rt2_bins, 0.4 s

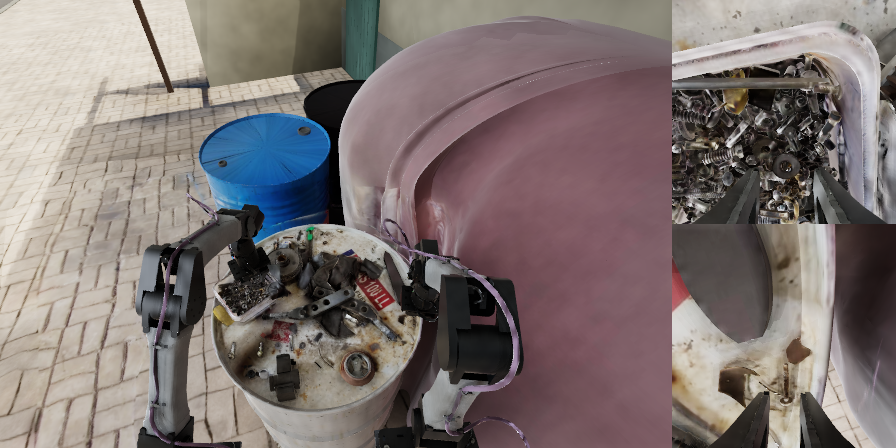R 294 -294 41, 13 -2 -99, -19 -98 -1, 14. L 423 144 52, -1 -2 -100, 46 -89 2, 28. Camera -128 -63 834, 70 -4 -72, -7 -100 -2

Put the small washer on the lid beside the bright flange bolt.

0 128 128 128 128 128 128 214 127 128 121 129 132 128 180
